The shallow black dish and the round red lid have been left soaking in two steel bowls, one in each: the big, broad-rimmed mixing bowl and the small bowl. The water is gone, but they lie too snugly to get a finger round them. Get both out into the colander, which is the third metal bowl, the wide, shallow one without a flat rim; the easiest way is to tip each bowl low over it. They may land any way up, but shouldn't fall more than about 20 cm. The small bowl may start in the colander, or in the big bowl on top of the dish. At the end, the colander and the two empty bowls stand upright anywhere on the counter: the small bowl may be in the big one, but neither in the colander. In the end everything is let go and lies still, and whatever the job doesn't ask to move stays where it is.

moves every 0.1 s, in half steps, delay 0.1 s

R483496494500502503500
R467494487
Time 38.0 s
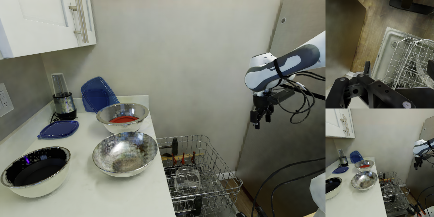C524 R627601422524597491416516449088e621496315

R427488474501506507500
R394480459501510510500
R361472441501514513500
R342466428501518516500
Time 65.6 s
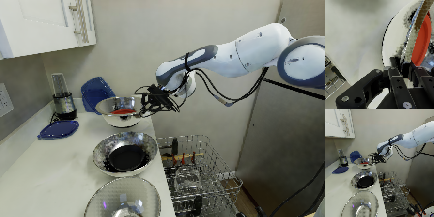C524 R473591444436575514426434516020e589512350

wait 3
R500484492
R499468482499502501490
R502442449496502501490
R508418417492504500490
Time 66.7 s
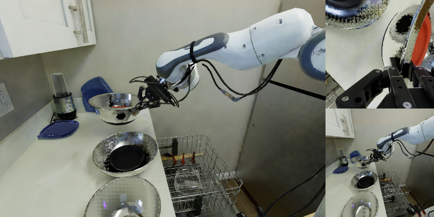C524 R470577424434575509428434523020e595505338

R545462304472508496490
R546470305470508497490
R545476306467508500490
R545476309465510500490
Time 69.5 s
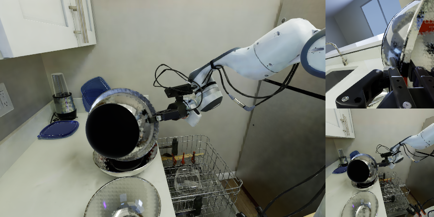C524 R488567374429494430434537565020e598505342

R501478507493498504490
R501478507493498504490
R501484507494498503490
R501492507
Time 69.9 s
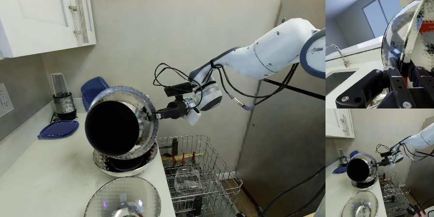C524 R488564374429492430433537564020e598505342

R498498504
hold
hold
hold
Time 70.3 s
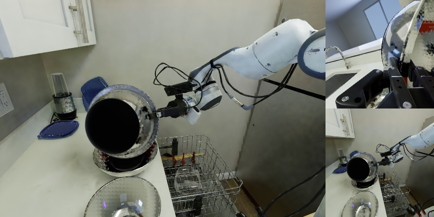C524 R488564375429491430432538563020e598505343

hold
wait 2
R498496480504502499490
R496494463510502499490
R490484425523502498490
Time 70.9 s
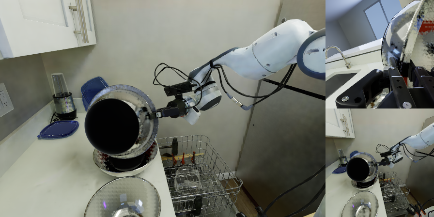C524 R487564374430491429432537563020e599504341

R487478392535504497490
R481474352558504498490
R482476327572504499490
R482486327585504501490
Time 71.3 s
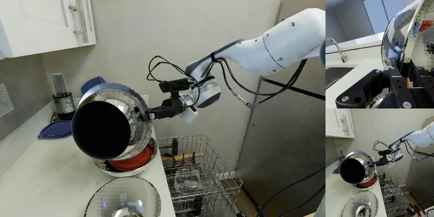C524 R480559358430504429432525569020e604501331

R485498339590504504490
R487516368593502507490
R484532395593500509490
R478546423593496509490
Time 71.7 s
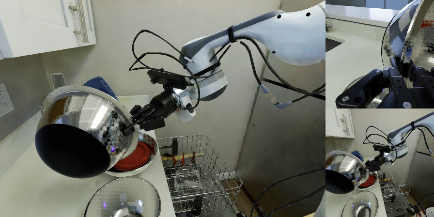C524 R473557334430531436431494572020e613497315

R470556444593492512490
R462562467591488514490
R453564484591484514490
R443564506591480514490
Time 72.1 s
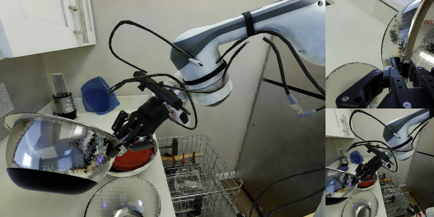C524 R467565324430552451429462560020e614497309

R430562521590476515490
R413558542589470514490
R402556555587466512490
R384552575583460510490
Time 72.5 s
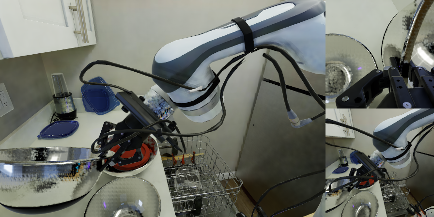C524 R458575325434567467425441530020e607498312

R371548587580454510490
R354550599569450510490
R343554607559448511490
R370574590539458510490
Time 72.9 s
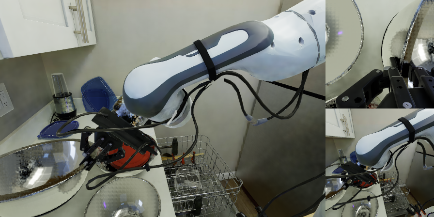C524 R442584336439576477423436491020e592503323

R400594568528470510490
R435590538518480508490
R460572518515486508490
R471542507515490508490
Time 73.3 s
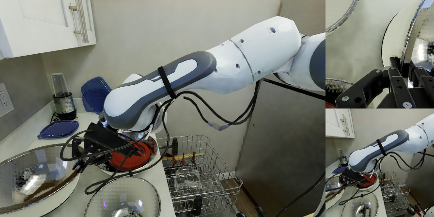C524 R433599345442577475425437481020e579511334

R477518502514492509490
R486506499514492506490
R490504498514492506490
R492504500514492506490
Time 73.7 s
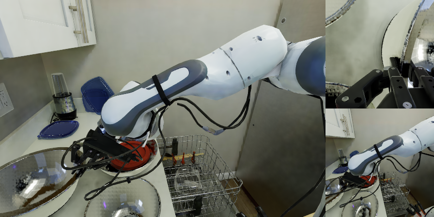C524 R431601345441577476426436480020e576513335

R492504500514492506490
R492504500513492505490
R493504501513494505490
R493502501510494505490
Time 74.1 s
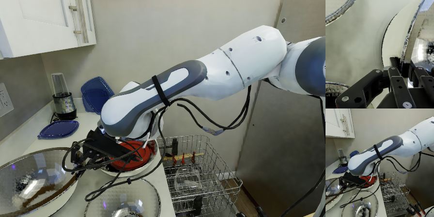C524 R431601345440576476427436477020e576513335

R496502501508496503490
hold
hold
hold
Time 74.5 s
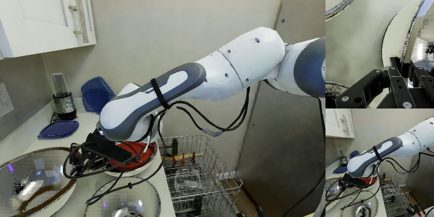C524 R430602344439576478428435473020e575513335

R503498503
R503498503
R503498503
hold
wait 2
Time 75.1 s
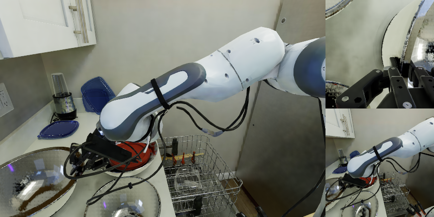C524 R430602345439576478428435473020e575513335

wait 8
R501500499500500500531
R503504497500500500531
R510494502500500500533
R518486502499500499525
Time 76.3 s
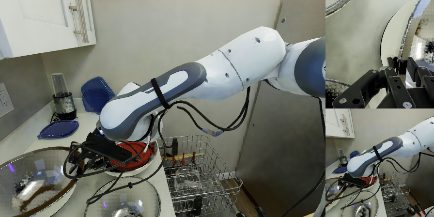C524 R429600345439576478429435473037e576513335

R534472507497500497526
R550460513497500497518
R570436517496500496532
R584416518495500494524
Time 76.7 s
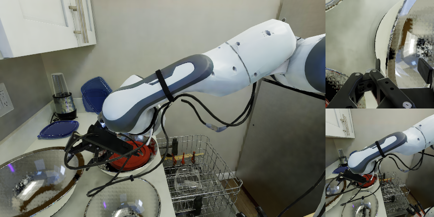C524 R432592348437575480430434473063e581509332

R586410513495498494525
R583410510497496494517
R569438504497496494508
R554464499496498496500
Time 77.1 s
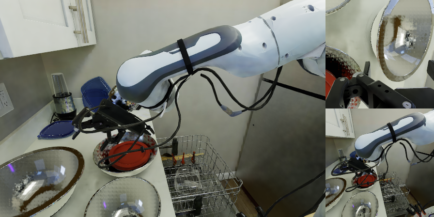C524 R441574351437575480430434473089e590503327

R535496497495498494500
R524516497495498494500
R516526496495498494500
R511526498495498494500
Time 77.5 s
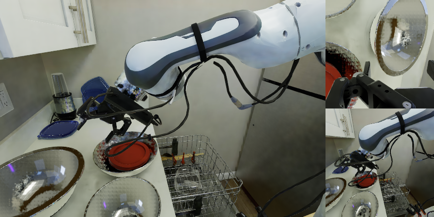C524 R445571351437576481429435473089e595501324

R511524498493498495500
R510522499493498495500
R507518499494498497500
R503512497
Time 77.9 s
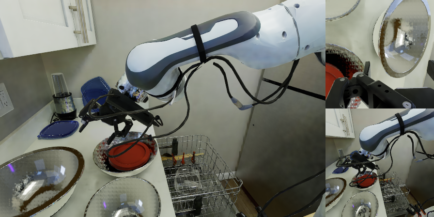C524 R446573351439576479428435474089e595501325

R499506496
R496504496
R494502497
R494502500
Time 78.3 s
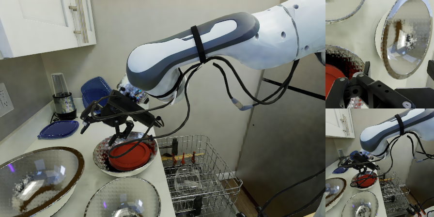C524 R446574350439576478428435474089e595501325

R496500501
R494500503
R496498501
R496498501
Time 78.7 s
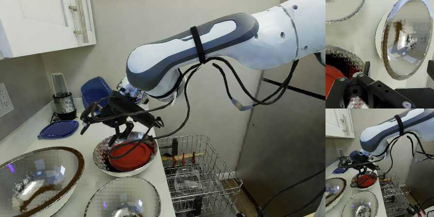C524 R446574350439576478428435474089e595501325

R496496501
R496496501
R496496501
R496498501
R496498501
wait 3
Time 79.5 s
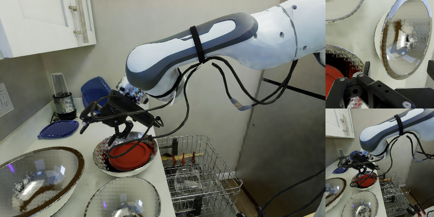C524 R446574351439576478428435474089e594501325

hold
hold
hold
hold
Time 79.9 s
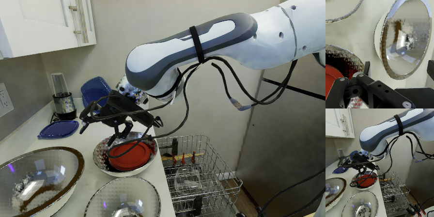C524 R446574350439576477428435474089e594502325

hold
hold
hold
hold
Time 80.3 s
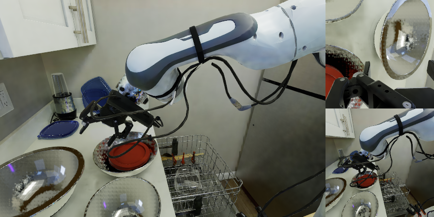C524 R446574350439576477428435474089e594502325

hold
hold
hold
hold
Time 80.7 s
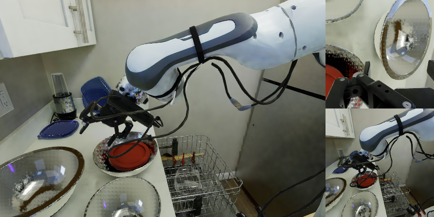C524 R446574350439576477428435474089e594502325

done
